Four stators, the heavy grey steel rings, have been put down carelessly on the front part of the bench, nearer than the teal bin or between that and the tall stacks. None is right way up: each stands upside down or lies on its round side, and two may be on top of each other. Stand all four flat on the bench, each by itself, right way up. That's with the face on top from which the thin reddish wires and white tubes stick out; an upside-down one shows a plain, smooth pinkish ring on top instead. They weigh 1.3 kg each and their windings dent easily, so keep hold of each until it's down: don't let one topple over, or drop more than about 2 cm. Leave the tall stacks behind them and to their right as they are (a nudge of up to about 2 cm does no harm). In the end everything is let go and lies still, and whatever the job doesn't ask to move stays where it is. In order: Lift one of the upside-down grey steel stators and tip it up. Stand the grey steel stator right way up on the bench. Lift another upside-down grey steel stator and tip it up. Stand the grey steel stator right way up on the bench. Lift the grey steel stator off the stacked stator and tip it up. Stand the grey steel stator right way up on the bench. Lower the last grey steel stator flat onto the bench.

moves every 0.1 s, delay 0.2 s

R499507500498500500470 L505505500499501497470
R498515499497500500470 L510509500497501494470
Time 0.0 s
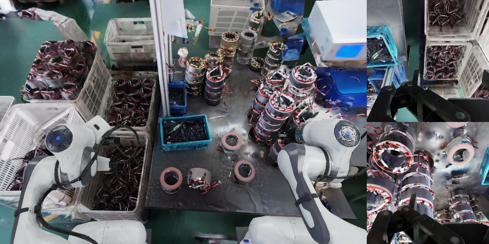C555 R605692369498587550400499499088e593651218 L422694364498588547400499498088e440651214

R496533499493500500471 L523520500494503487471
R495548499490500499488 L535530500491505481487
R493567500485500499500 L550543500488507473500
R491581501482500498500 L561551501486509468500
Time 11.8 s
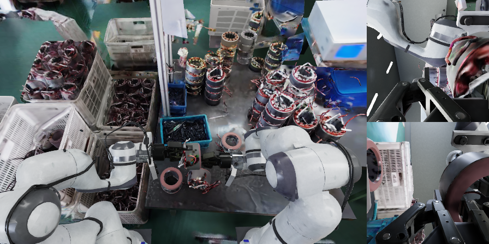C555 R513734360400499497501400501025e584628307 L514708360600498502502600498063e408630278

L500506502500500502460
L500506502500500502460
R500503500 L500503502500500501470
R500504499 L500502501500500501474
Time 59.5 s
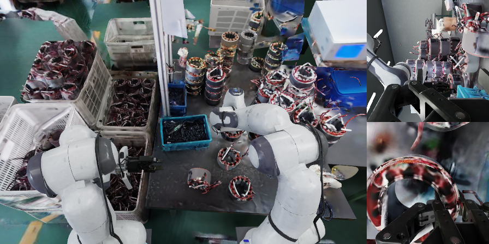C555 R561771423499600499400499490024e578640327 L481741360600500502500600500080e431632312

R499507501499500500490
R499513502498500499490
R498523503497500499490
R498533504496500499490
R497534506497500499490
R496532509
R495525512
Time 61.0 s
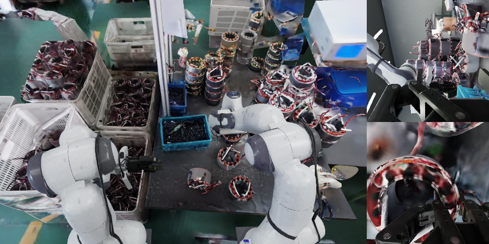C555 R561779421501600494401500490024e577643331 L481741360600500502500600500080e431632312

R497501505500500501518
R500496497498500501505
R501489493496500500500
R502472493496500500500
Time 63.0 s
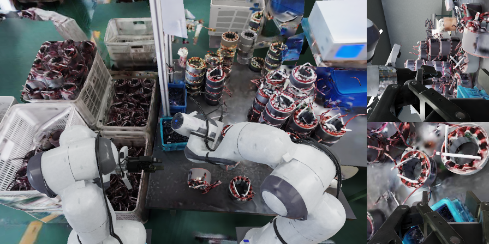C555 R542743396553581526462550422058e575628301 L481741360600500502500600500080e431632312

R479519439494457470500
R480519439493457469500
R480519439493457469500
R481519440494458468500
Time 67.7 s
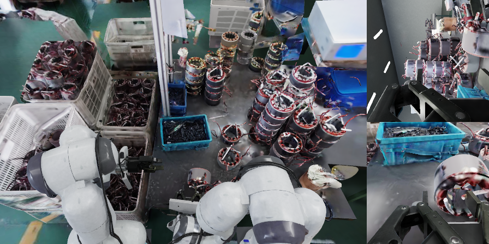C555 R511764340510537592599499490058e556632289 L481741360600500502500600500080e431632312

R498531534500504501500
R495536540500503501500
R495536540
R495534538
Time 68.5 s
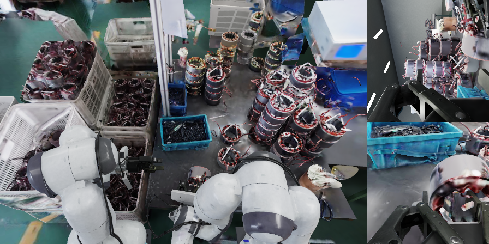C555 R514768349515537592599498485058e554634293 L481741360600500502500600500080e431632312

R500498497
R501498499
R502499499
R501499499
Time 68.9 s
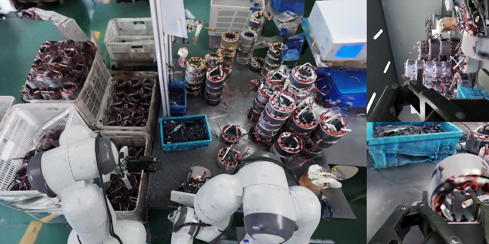C555 R513768348514538591599499485058e554634292 L481741360600500502500600500080e431632312

R501498500
R501498501
hold
hold
hold
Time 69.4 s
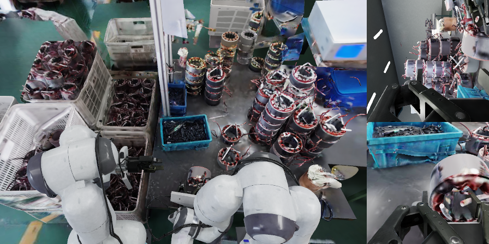C555 R513767347514537592599498486058e554634292 L481741360600500502500600500080e431632312

hold
hold
hold
R499499496
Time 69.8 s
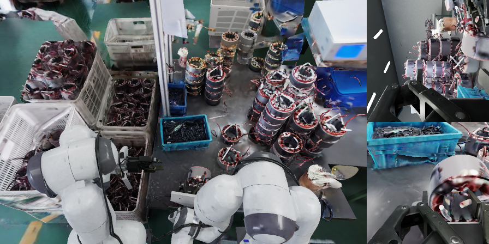C555 R514767348514537592599498485058e554634292 L481741360600500502500600500080e431632312

R498498492
R497494483
R496490476
R495486470
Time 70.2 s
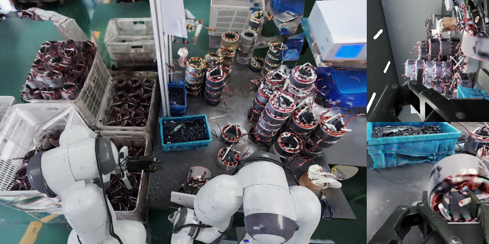C555 R514767347515537592599498485058e554634292 L481741360600500502500600500080e431632312

R494483468
R494484472
R495487478
R497491487
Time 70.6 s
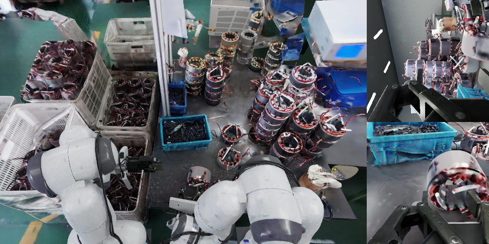C555 R513765339516538591599497484058e555633289 L481741360600500502500600500080e431632312

R498495493
R499497497
R499498498
R499498498
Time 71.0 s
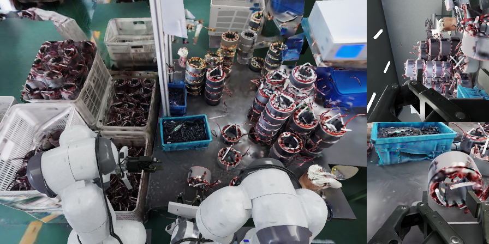C555 R512762335515537592599498485058e557632286 L481741360600500502500600500080e431632312

R498498498
R498498498
R499498498
hold
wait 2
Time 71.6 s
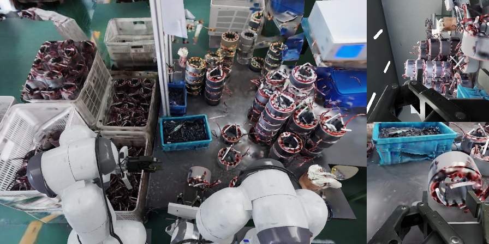C555 R512762334514537592599498485058e557632286 L481741360600500502500600500080e431632312

hold
hold
hold
hold
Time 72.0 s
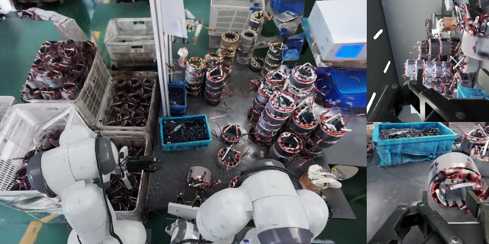C555 R512762335514537592599498485058e557631286 L481741360600500502500600500080e431632312

hold
R499503503
R498506507
R497513516500501501500
R495519524500502501500
R491526530
R488533533499502502500
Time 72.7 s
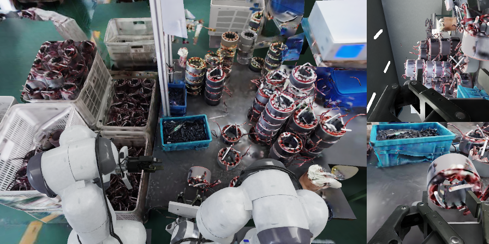C555 R513762336516536592599498484058e557632286 L481741360600500502500600500080e431632312

R487535529498502502500
R487534524498502503500
R487529516499501503500
R488524509
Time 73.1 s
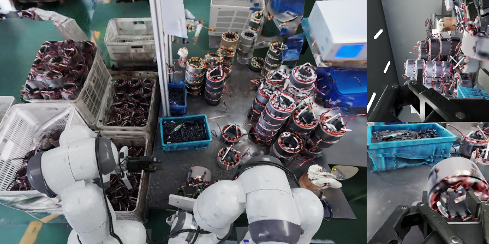C555 R513764344518536592598497481058e554633290 L481741360600500502500600500080e431632312

R489520505
R489517504
R490515505
R490515505
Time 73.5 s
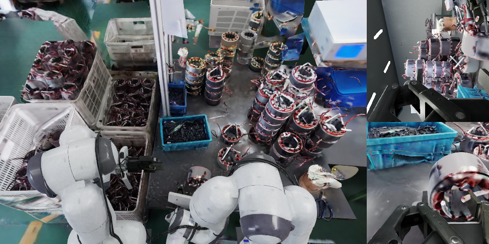C555 R513767346520536591598497480058e551635292 L481741360600500502500600500080e431632312

R492515504
R496514503
R498510501
R499505499
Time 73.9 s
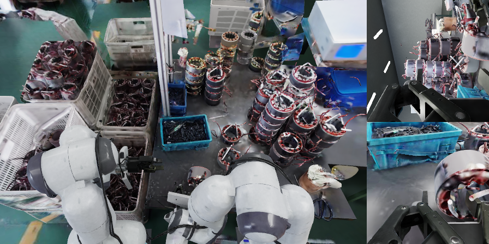C555 R511769347518536592598500481058e550637293 L481741360600500502500600500080e432632312

R500499498
R500495498
R501493499
R501493500
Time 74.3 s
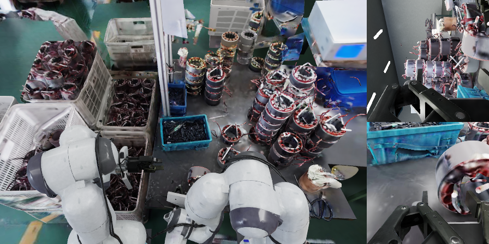C555 R510773348518537591598500481058e547639296 L481741360600500502500600500080e432632312

R502493501
R502494501
R502494501
R502495500
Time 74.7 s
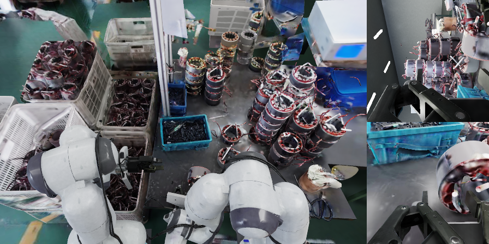C555 R510773347518537591598500481058e547639295 L481741360600500502500600500080e432632312

R502496500
R503497499
R504499499
R504500499
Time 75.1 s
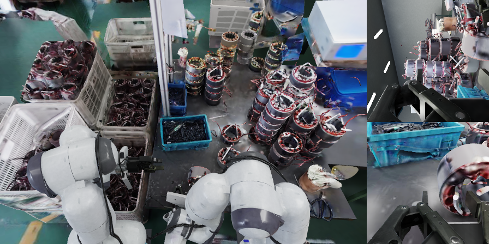C555 R509771348518536591598501481058e547638295 L481741360600500502500600500080e432632312

R502501499
hold
hold
hold
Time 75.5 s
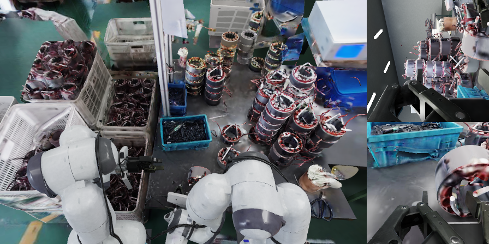C555 R510771348518536592598500481058e548638295 L481741360600500502500600500080e432632312

R500502502
R500503504
R501505509
R502507513
R502509517
R502511519
R502513520
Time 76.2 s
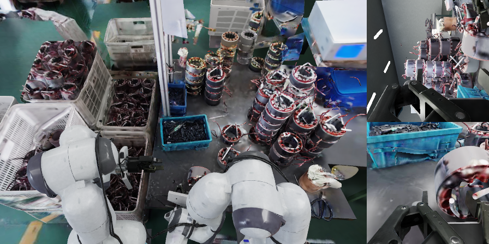C555 R511771349518536591598500480058e548638295 L481741360600500502500600500080e432632312

R501514520
R501516520
R501517520
R501517518
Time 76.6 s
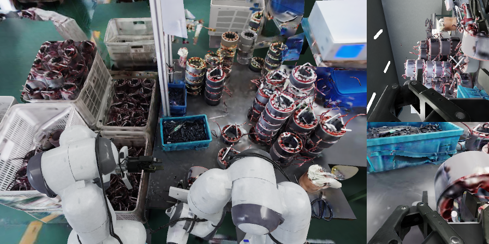C555 R512771354518536592598500480058e549638297 L481741360600500502500600500080e432632312

R500518515
R499517510
R498515507
R496514505
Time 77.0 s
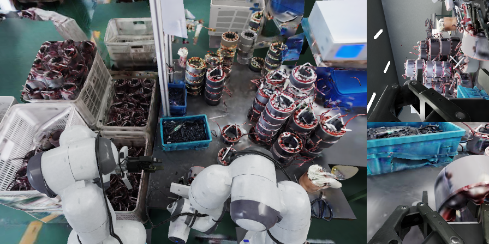C555 R514772358518536592598500480058e549638299 L481741360600500502500600500080e432632312

R496514504
R496514504
R496514504
R497513504
R496510503
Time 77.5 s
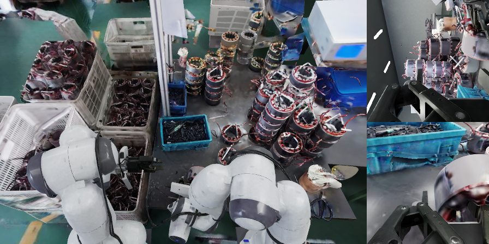C555 R514773359518536591598500481058e549639300 L481741360600500502500600500080e432632312

R496506502
R496502500
R497499500
R499496499
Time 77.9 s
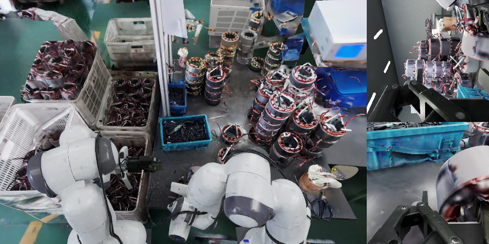C555 R513776360518537591598499481058e547641301 L481741360600500502500600500080e432632312

R500496499
R501496499
R501496499
R501496499
R501496499
R501496499
R502496499
R502496500
R502496500
R503496500
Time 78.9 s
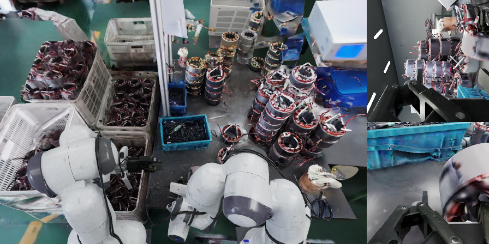C555 R512777360518537591598500481058e546641301 L481741360600500502500600500080e432632312

R503495500500500500460
R503495500500500499460
R502496499500500499460
R502498498500500499461
R501492499499501499472
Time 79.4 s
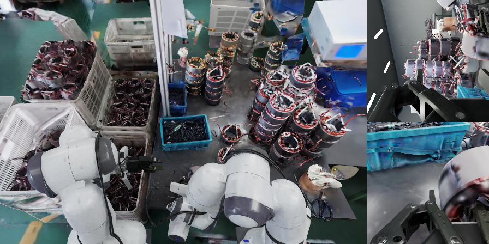C555 R513776360517537591598500481034e546641301 L481741360600500502500600500080e432632312

R501486499499501499472
R501474499499501499472
R501463499
R502455500496501499490
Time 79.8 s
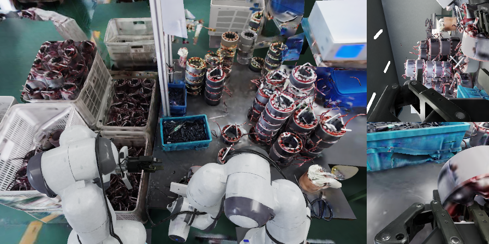C555 R513776360517537591598500481028e547640301 L481741360600500502500600500080e432632312

R503449501493500499490
R504452502486500500490
R507453506481500500490
R509459510476500501490
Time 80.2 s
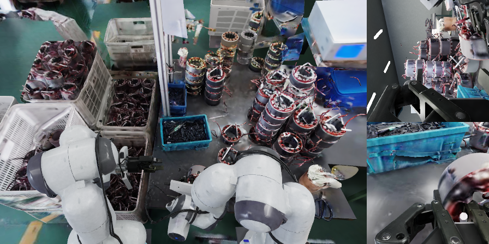C555 R512772359517541590598502481026e552636298 L481741360600500502500600500080e432632312

R509464513473499502490
R508469514471499503490
R506473514470498503490
R504476514470498504490
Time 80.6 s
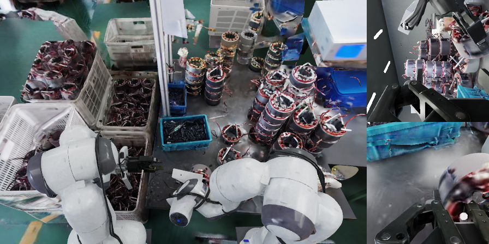C555 R514768357515567572598500479026e569628292 L481741360600500502500600500080e432632312

R500478514470497506490
R499479515470497507490
R498480515470497507490
R497480515470497508490
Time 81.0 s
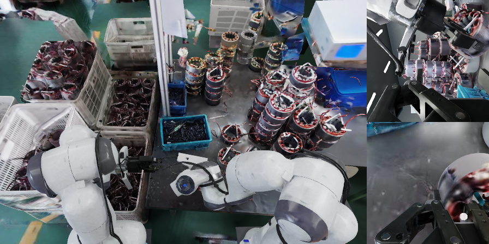C555 R517767357512590543598497478026e578625291 L481741360600500502500600500080e432632312

R496480515469497508490
R493479515468497509490
R490478515467497508490
R486483516470497508490
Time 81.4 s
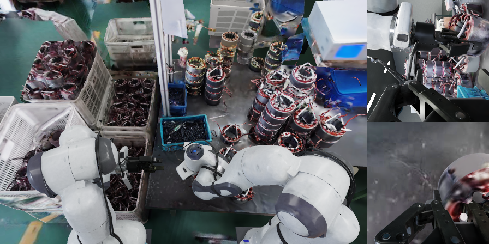C555 R520768357505599510598497479026e580625292 L481741360600500502500600500080e432632312

R483491517473498507490
R482500517479499506490
R484507517483499504490
R484509517489499504490
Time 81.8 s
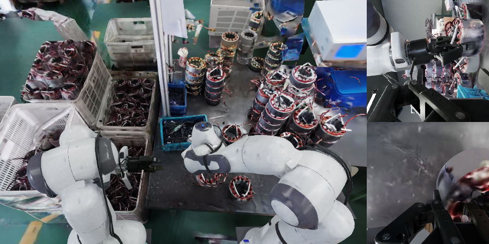C555 R522766357499598480598498481026e578626297 L481741360600500502500600500080e432632312

R485507515492500503490
R485499513495500504490
R485492512496500504490
R485486512497500504490
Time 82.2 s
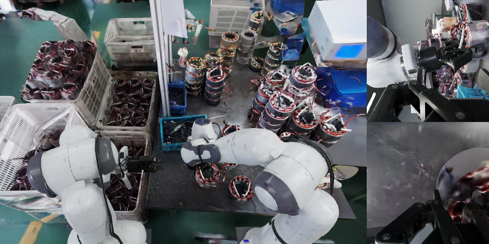C555 R521772358498596471598496482026e572630304 L481741360600500502500600500080e432632312

R486484512498501505490
R486483511498501504490
R487484510498501504490
R489485509498500504490
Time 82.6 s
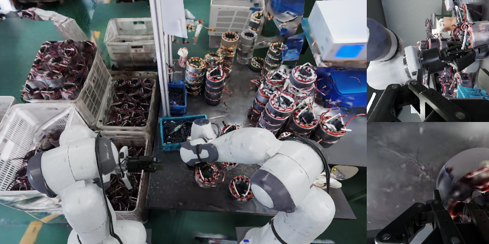C555 R521773359498595470598496482026e571630305 L481741360600500502500600500080e432632312

R492489507498500503490
R496495503
hold
R500502497
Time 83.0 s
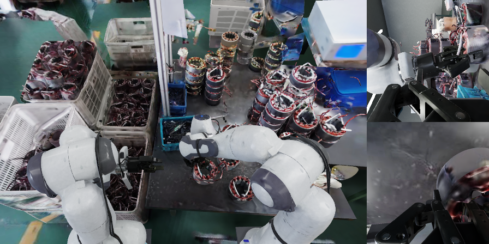C555 R518769362495595469598499482026e571630306 L481741360600500502500600500080e432632312

R501503496
R501503497
R501503498
R502503499
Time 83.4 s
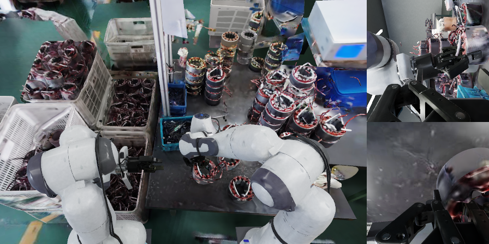C555 R518769362494595468598500482026e571630306 L481741360600500502500600500080e432632312

R502502499
hold
hold
hold
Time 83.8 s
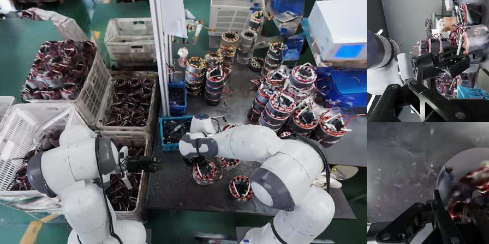C555 R518769361495594467598499482026e571631306 L481741360600500502500600500080e432632312

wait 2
R499506501503500500490
R499513501505500499490
R499523500507500498490
R498530498508500497490
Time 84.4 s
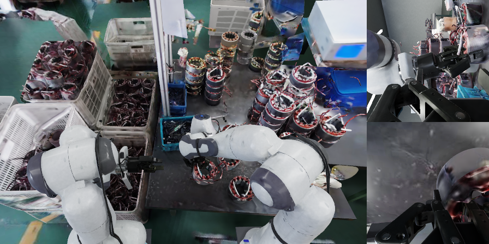C555 R518770361494595468598500482026e571631306 L481741360600500502500600500080e432632312

R498529497506500497490
R498524497504500497490
R498516499503500497490
R498510501
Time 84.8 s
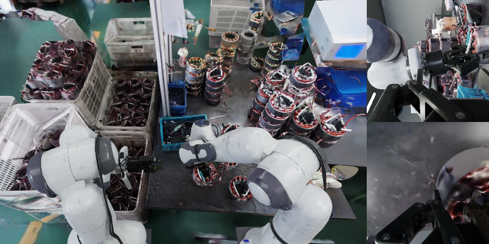C555 R518777361495596474598500481026e569632307 L481741360600500502500600500080e432632312

R498505501
R498502501
R498502500
R498502500
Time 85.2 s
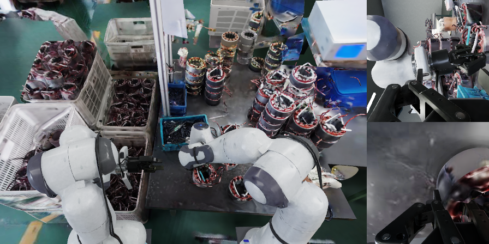C555 R518780361496597475598500481026e567633309 L481741360600500502500600500080e432632312

R498501500501499498526
R498500500501499498526
R499495501501499499526
R501491502501499498517
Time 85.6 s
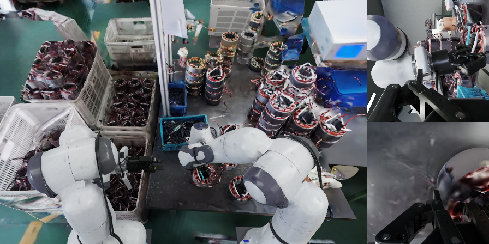C555 R518780361495597475598500481031e568633308 L481741360600500502500600500080e432632312

R506481502
R509473503499498497500
R510459506499498497500
R512448508499498497500
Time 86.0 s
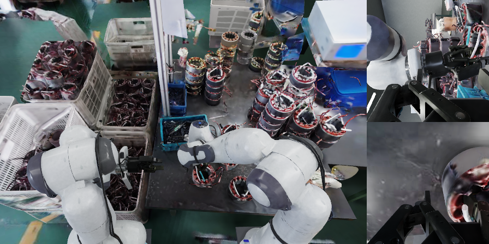C555 R515775363494597477598501480052e569631306 L481741360600500502500600500080e432632312

R513446508499499497500
R514449507
R513464505499499497500
R513477504499499497500
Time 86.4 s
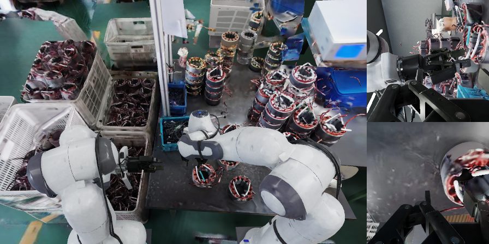C555 R515758365494597477598501480052e576628300 L481741360600500502500600500080e432632312

R512494503499498496537
R511505502499498496537
R510511502499498496535
R510513502499499496522
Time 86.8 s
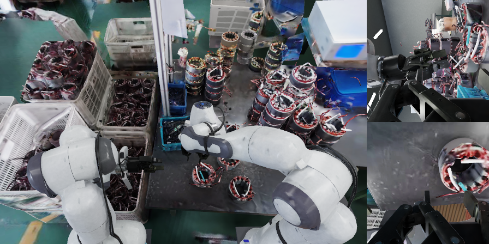C555 R516747365493597477598502480060e581626295 L481741360600500502500600500080e432632312

R510513502499499496509
R510513502499499496500
R508512502499499497500
R506511502
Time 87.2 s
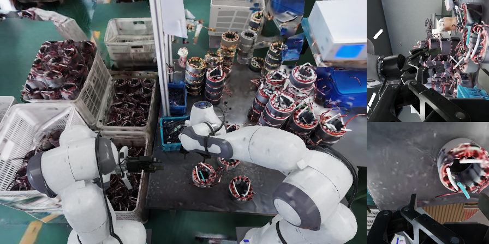C555 R516747365494597477598502480088e581625295 L481741360600500502500600500080e432632312

R503509502
R501505502
R499501502
R498498502
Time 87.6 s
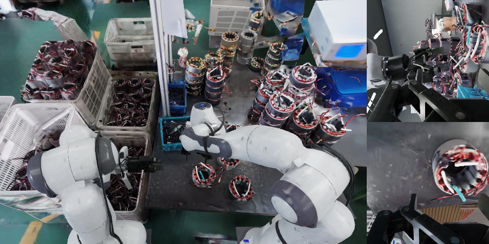C555 R519750365497597476598498481088e580626296 L481741360600500502500600500080e432632312

R497497503
R497497503
R498497502
R498498501
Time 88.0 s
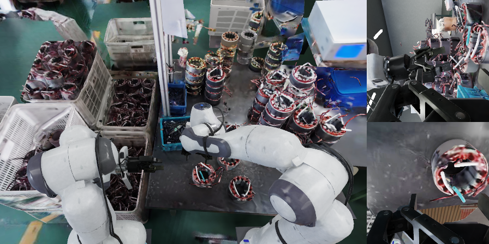C555 R519751365497597475598498481088e580626297 L481741360600500502500600500080e432632312

hold
hold
hold
hold
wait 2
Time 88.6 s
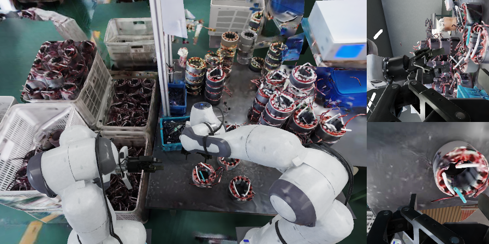C555 R518750366497597476598499481088e580626297 L481741360600500502500600500080e432632312

hold
hold
hold
hold
